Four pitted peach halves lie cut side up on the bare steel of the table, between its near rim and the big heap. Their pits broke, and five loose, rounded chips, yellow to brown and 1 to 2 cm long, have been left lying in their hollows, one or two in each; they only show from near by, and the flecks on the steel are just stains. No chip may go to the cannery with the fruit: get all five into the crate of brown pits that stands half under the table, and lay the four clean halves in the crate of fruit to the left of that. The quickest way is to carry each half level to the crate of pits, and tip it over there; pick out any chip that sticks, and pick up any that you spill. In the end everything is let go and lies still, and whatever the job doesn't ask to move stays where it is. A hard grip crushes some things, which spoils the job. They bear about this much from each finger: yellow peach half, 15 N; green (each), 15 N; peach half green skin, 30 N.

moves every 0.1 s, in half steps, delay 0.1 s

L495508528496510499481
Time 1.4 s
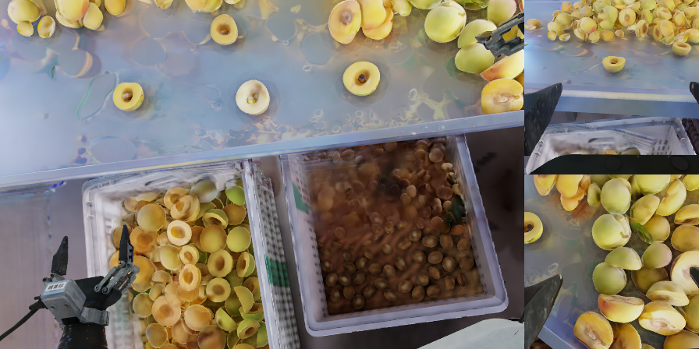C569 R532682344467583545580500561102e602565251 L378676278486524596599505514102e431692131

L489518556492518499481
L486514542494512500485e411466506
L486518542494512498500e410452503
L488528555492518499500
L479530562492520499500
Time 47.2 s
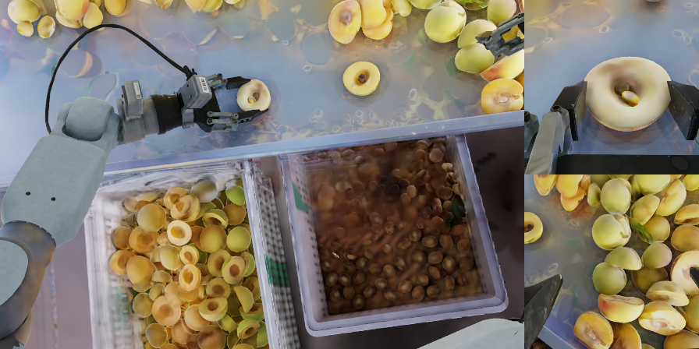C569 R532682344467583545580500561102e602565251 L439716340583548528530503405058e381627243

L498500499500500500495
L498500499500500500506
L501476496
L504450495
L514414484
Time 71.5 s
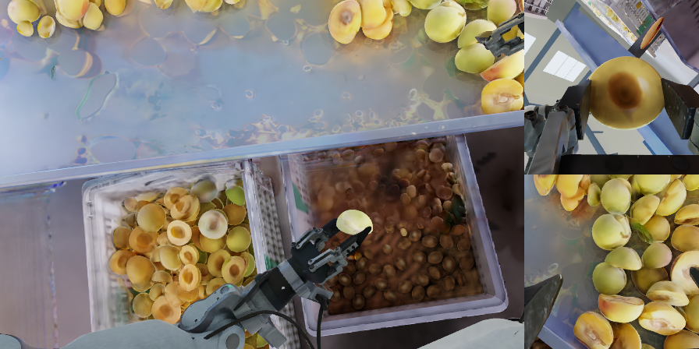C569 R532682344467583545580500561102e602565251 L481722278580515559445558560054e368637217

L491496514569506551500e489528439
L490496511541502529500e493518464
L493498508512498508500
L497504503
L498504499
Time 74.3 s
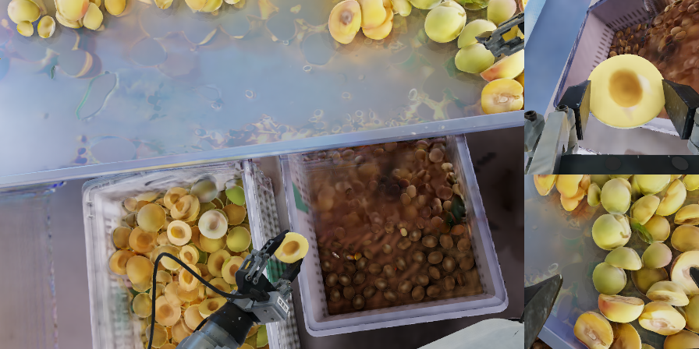C569 R532682344467583545580500561102e602565251 L449725274550542576536570438054e365628171

L452502486478472490500
L451504488479470488500
L451504489481470487500
L448504491482470490500
L451508489480470489500
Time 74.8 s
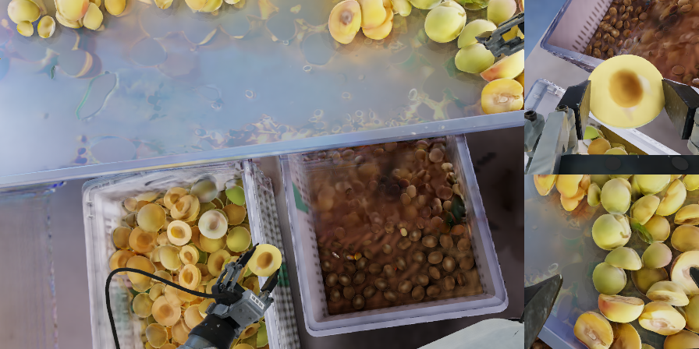C569 R532682344467583545580500561102e602565251 L435729270535554577558552437054e376635143

L453510488480470489500
L453512488482472490500
L456514487483472488500
L456518487481470487500
L456520487483468488500
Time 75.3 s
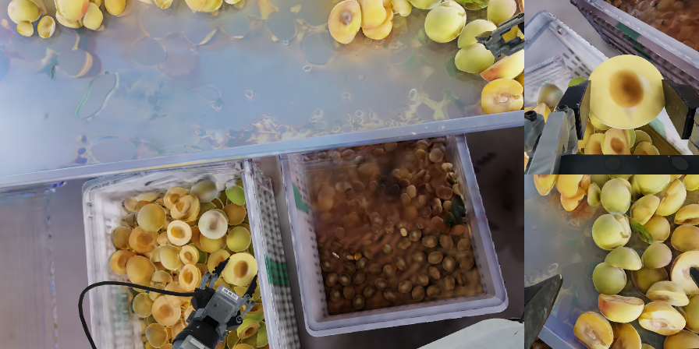C569 R532682344467583545580500561102e602565251 L422734267521565573578534448054e384639133

L457520490485470488500
L459524490483470488500
L457530490482468490500
L460534488484468490500
L466538488485470488500
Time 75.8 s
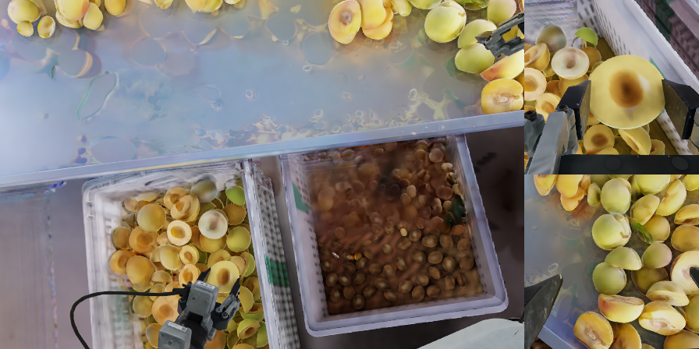C569 R532682344467583545580500561102e602565251 L410740264508574567593518469054e385642132

L465540490485468488500
L467542491485468488500
L473544493485468488500
L473554493488468492500e481524531
L477560494492470493500e489532526
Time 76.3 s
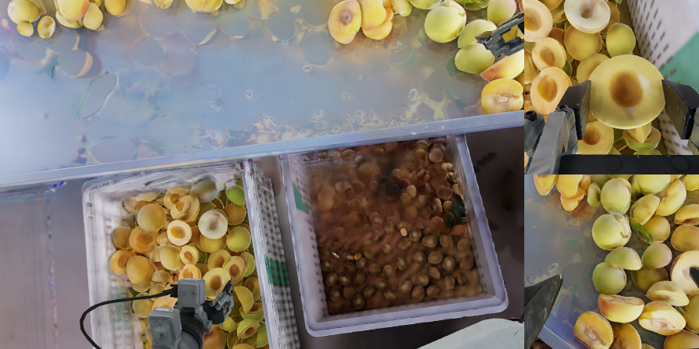C569 R532682344467583545580500561101e602565251 L401752261498582557600505496054e383649136

L484544492493482496500
L492538497496492499500
L494536500
L496540494e496512511
L495532496e491502514
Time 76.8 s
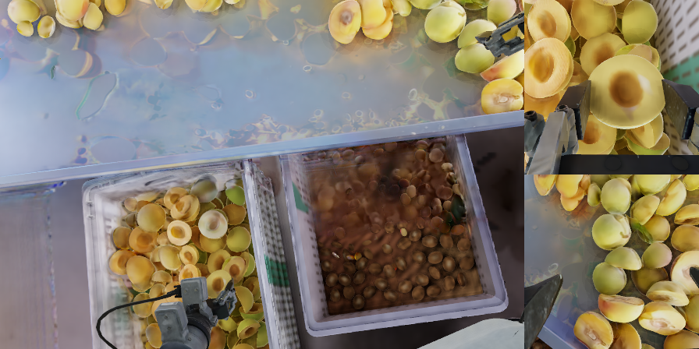C569 R532682344467583545580500561101e602565251 L398762260494584554600503507054e383656139

L492526497
L494520498
L498518499
L498516499
L498516499501498498500e496502507
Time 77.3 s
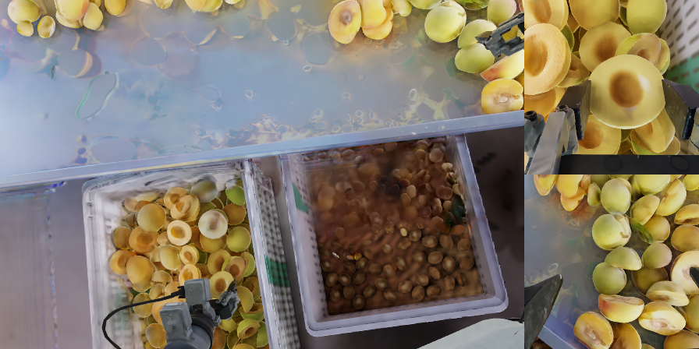C569 R532682344467583545580500561101e602565251 L397768259494584553600503507054e383658140

L498512499e492498510
L497510497499500502518
L497508497499500502518
L498506499500498500514
hold
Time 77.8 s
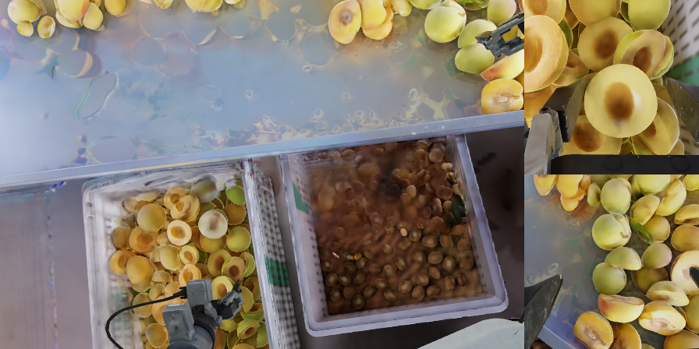C569 R532682344467583545580500561101e602565251 L397770259494584554600503508069e383658141

hold
hold
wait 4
L496466499
L492434497
L490398505
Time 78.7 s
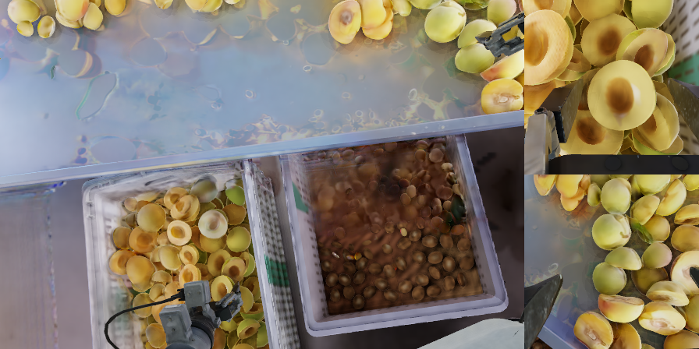C569 R532682344467583545580500561101e602565251 L396767258493584553600502510071e382655141

L495386502
L499382504499506502520
L489376494500500500520e570506406
L487408502504500501514e545500443
L498460506
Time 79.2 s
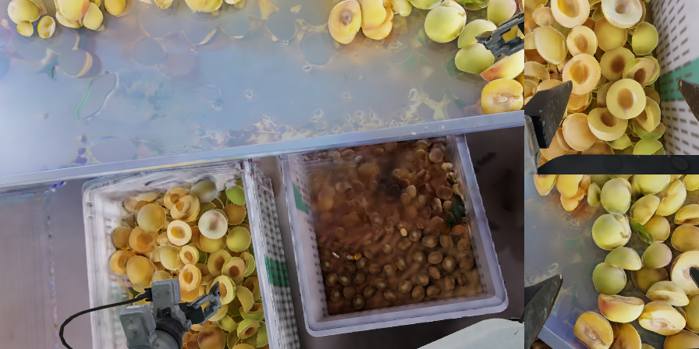C569 R532682344467583545580500561101e602565251 L393742258493585553600502509089e383642134

L504498499
L504498501
L504498501
L504498501
L504498501
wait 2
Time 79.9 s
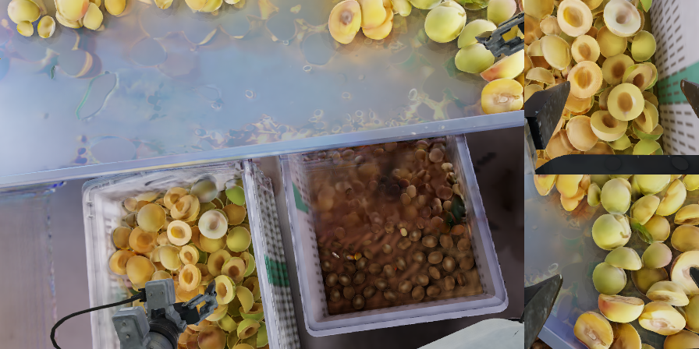C569 R532682344467583545580500561101e602565251 L393739258493584554600502509090e385642132

hold
hold
hold
hold
hold
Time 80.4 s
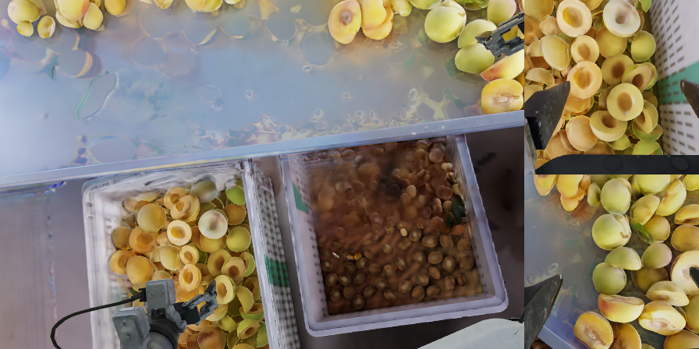C569 R532682344467583545580500561101e602565251 L393739258493584554600502509090e385642132

hold
hold
hold
hold
hold
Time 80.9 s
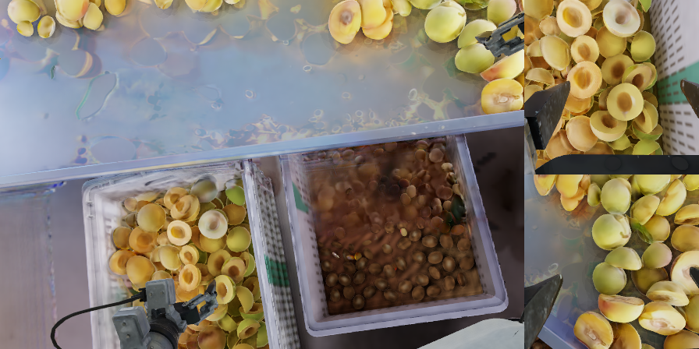C569 R532682344467583545580500561101e602565251 L393739258493584554600502509090e385642132

done
